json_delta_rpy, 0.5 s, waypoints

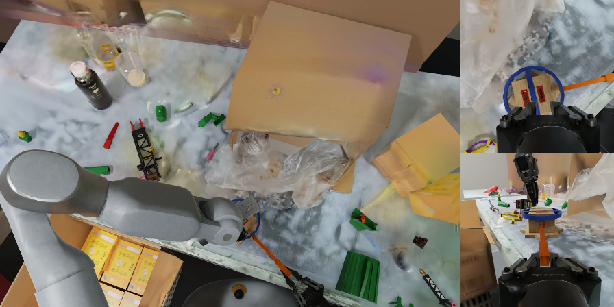R 187 -126 39, 73 63 -25, 65 -76 -2, 16. L 315 3 107, 12 -18 -98, -89 -46 -2, 25. Camera 151 36 1158, 34 -1 -94, -4 -100 0

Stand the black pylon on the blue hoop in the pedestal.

{"right": {"position": {"x": 0.1, "y": 0.0, "z": 0.0}, "rotation": {"roll": 0.0, "pitch": 0.0, "yaw": 0.1}, "grip": 0.00}, "left": {"position": {"x": 100.2, "y": 101.9, "z": -0.7}, "rotation": {"roll": 8.6, "pitch": -0.5, "yaw": -31.2}, "grip": 0.64}}
